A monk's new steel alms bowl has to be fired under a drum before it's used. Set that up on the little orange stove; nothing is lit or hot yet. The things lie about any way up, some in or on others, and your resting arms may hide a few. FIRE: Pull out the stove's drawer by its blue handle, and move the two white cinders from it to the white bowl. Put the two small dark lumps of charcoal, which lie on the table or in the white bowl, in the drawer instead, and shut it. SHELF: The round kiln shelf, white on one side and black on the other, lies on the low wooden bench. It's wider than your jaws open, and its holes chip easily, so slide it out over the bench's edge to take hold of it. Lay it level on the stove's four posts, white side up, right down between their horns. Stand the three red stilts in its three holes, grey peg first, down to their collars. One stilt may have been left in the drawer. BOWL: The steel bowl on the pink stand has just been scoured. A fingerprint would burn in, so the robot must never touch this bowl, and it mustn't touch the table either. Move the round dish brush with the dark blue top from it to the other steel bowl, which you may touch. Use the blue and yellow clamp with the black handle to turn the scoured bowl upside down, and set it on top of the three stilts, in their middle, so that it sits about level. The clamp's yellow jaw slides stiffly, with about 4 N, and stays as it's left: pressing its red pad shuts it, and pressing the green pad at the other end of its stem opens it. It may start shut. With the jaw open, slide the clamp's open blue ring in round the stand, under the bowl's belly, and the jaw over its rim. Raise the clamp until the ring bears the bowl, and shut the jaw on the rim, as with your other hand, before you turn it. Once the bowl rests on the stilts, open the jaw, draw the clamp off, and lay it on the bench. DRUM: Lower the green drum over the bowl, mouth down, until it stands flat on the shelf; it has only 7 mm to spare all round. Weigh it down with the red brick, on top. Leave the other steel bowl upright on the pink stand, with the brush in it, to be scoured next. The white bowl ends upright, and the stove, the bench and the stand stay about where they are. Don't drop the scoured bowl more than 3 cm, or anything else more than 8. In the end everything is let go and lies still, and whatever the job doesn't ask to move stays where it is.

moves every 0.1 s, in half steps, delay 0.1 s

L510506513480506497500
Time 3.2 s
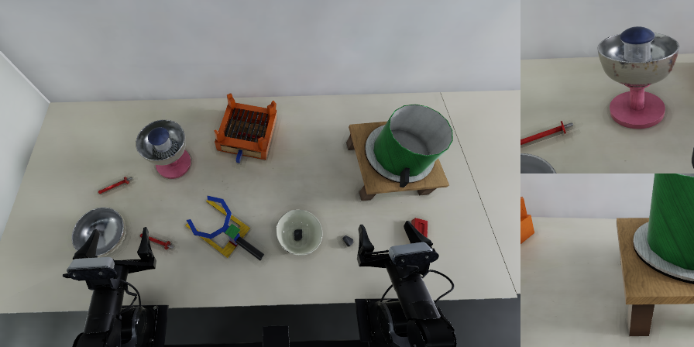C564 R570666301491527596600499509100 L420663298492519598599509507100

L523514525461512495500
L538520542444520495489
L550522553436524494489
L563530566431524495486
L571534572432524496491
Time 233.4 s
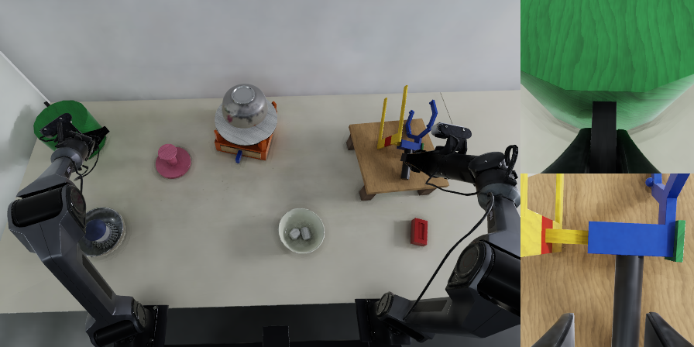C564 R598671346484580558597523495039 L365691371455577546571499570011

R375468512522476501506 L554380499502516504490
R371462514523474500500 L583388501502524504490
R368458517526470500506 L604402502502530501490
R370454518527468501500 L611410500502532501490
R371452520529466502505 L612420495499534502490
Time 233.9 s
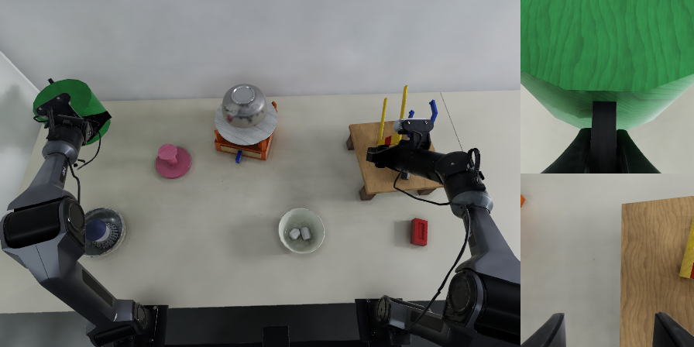C564 R571663349471570565596523517049 L377671372461576553580499560011

R373448521529466502500 L610424494499534502490
R375444522532464502506 L613426494499534502490
R376436526536462500500 L615426495499534502490
R382426533540458500506 L616424496502536501490
R382424535540454500500 L618422497503536500490
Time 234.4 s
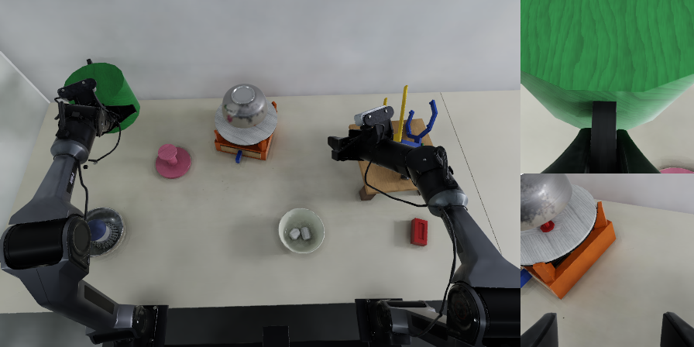C564 R545651353451555568586518547057 L400659372475577559592500539011

R396426536540452500500 L621426497503536500490
R406428534539448502500 L622428496503536500490
R438442528532456502500 L623432494503538502490
R465456523524464501500 L623434494504538501490
R485480513514478501500 L623438494503538500490
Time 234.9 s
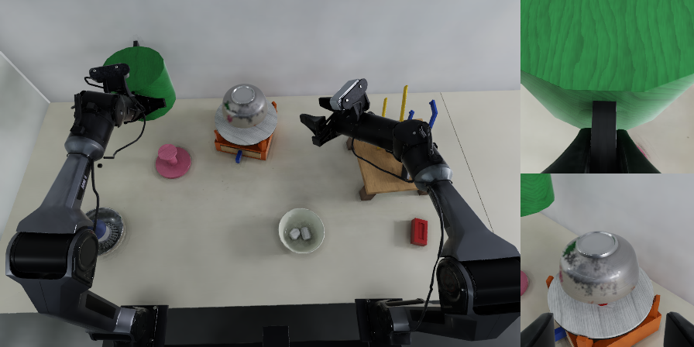C564 R527635362429535561565500576060 L426647373492577564599500511011

R494496508506490499500 L626440494503538500490
R498504503 L626446494503538500490
R498506503 L628456495500540500490
R498508503 L629466496500540500490
R498510503 L630472494500540500490
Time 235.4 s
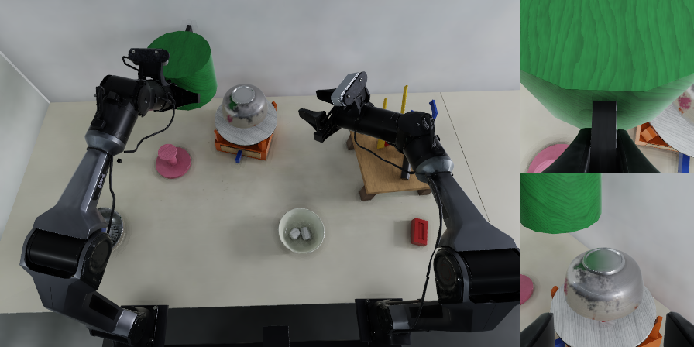C564 R527633363427533559562497578060 L449637373508576565599500487011

R499508502 L629478493500540500490
R497506500 L626480494500540500490
R498502499 L600486494500532500490
L577490491500524500490
L543492493501514498490
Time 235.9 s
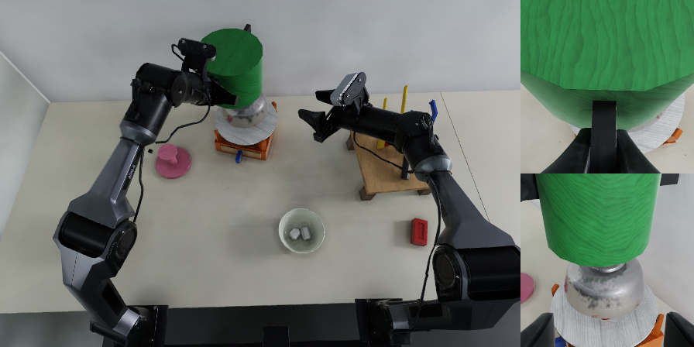C564 R527634363426534559562498579060 L473635373524576560593501462011

L521490496501506498490
L508488496
L505488496
L505488496
L505488496
